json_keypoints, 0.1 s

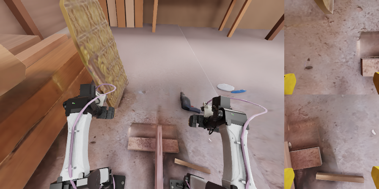R 264 -282 284, 38 -4 -92, -13 -99 -2, 94. L 276 278 317, 46 2 -89, 2 -100 -1, 94. Camera -59 37 842, 69 4 -72, 7 -100 1
{"right": {"points": [217.9, -277.7, 394.5, 271.1, -225.4, 284.5, 256.1, -338.7, 282.7]}, "left": {"points": [221.2, 275.7, 423.5, 277.4, 220.7, 316.3, 274.6, 335.0, 317.2]}}

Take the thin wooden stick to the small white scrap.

{"right": {"points": [203.2, -272.3, 374.6, 263.8, -233.4, 262.9, 221.8, -339.8, 261.6]}}
